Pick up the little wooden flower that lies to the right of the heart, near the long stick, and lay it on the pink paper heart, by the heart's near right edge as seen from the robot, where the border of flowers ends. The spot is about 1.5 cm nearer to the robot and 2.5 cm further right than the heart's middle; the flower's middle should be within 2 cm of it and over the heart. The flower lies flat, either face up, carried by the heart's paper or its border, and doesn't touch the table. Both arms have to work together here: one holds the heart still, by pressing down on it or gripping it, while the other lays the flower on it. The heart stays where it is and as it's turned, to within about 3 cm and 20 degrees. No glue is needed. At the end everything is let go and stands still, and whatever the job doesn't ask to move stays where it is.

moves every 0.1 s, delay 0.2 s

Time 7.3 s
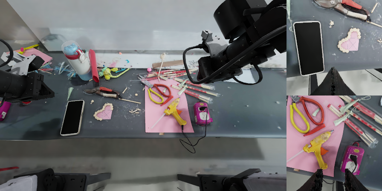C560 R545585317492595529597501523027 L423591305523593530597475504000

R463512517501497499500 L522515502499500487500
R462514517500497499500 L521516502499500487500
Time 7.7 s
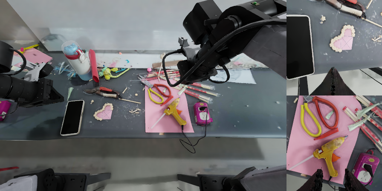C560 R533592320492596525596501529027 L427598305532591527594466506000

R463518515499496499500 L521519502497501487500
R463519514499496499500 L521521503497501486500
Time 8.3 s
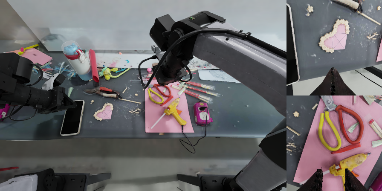C560 R516603326492598520593500537027 L433610304544587521588453509000

R464526511498495500500 L519520502496500486500
R464528509497494500500 L519520503496501486500
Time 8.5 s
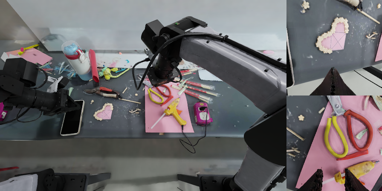C560 R511607328492598519592500540027 L435614304548585520585449510000

R465530508497493500500 L518520502496501486500
R466531507497494500500 L518519501497501486500
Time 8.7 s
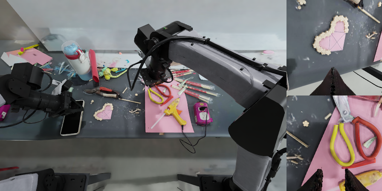C560 R506612330492598517591500542027 L437618304552583518583445512000

R470530505497495500500 L516517501497500487500
R473527504498495500500 L515514501498500488500
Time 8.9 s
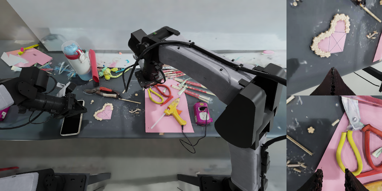C560 R501617332493598516590500544027 L439622304556581515580442513000

R477522503498496501500 L513511502498500489500
R482515501499497501500 L511506501498500490500
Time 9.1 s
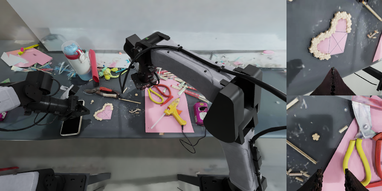C560 R497622333493599514589500546027 L440626304560579514578439514000

R485513501 L510505501499500492500
R486512500 L509504499499500494500
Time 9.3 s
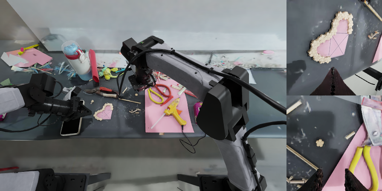C560 R494626334493599513588500547027 L441628305563577513575436515000

R486513501 L508504498498500494500
R487513500 L508504497498500495500
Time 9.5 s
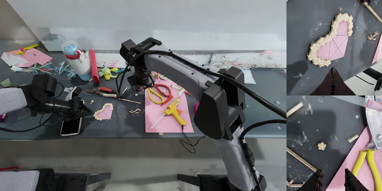C560 R493626334492599514588500547027 L442629305563576514575435514000

R488513499 L509504497498500495500
R488511499 L509504496498500495500
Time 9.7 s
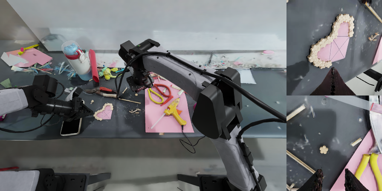C560 R492628334492599514588500548027 L442630305564576514575435514000

R488511500 L509504497498501495500
R489510500 L509503497497501495500
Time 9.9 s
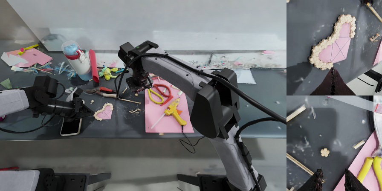C560 R492629334492599514588500548027 L442631305564576514574435515000

R491508499 L509501496497501495500
R493506498 L508499496498501495500
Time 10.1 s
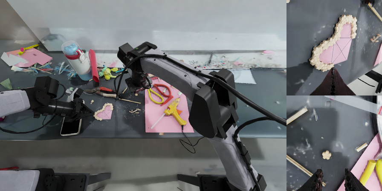C560 R491630335492599514587500549027 L442632305564576515574435515000

R493505498 L508498496498500495500
R493505498 L508498495497500495500
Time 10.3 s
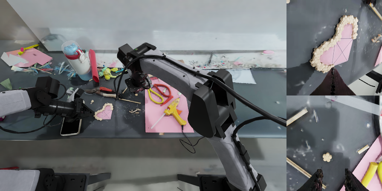C560 R490631335492599514587500549027 L442632306564576514574435515000

R493505498 L508498495497500495500
R495504497 L507498496498501496500
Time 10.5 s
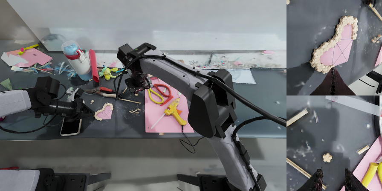C560 R490631335492599514587500549027 L442632306564576515574434515000

R497503497 L505499496498501497500
L502500497
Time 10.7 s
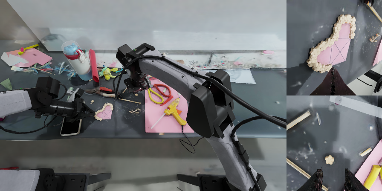C560 R489632335492599514587501549027 L443632305565574514573433515000

L501501497
hold
